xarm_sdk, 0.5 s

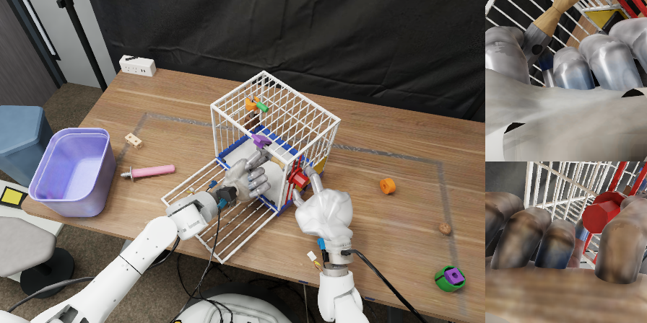R 512 -98 173, 79 51 -33, -54 34 -77, 43, tips -49 -143 220, -53 -205 221, -19 -163 137, 1 -168 131, 22 -172 125. L 584 4 178, 54 -69 48, 41 -28 -87, 21, tips -40 146 213, -42 191 217, -11 152 137, 10 155 132, 31 158 127. Camera 35 -43 880, 58 12 -80, 21 -98 0
right.set_servo_cartesian([511.5, -98.2, 172.8, -113.5, 33.3, -70.9])
right.set_gripper_position(386)
right.move_thumb(-49.4, -143.2, 219.5)
right.move_index(-52.6, -205.3, 220.7)
right.move_middle(-18.6, -163.3, 136.6)
right.move_ring(1.3, -167.7, 131.3)
right.move_little(21.9, -171.8, 125.4)
left.set_servo_cartesian([583.5, 3.7, 177.6, -60.9, 7.4, -138.0])
left.set_gripper_position(184)
left.move_thumb(-40.0, 146.1, 213.4)
left.move_index(-42.2, 191.0, 216.8)
left.move_middle(-10.8, 152.4, 136.8)
left.move_ring(9.7, 155.0, 131.7)
left.move_little(30.6, 158.3, 126.8)

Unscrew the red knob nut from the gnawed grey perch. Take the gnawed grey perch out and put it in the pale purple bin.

right.set_servo_cartesian([508.6, -104.7, 173.9, -123.2, 42.7, -76.9])
right.set_gripper_position(471)
right.move_thumb(-50.6, -140.0, 219.8)
right.move_index(-54.2, -208.4, 221.0)
left.set_servo_cartesian([583.5, 3.7, 177.7, -61.0, 7.5, -138.0])
left.set_gripper_position(0)
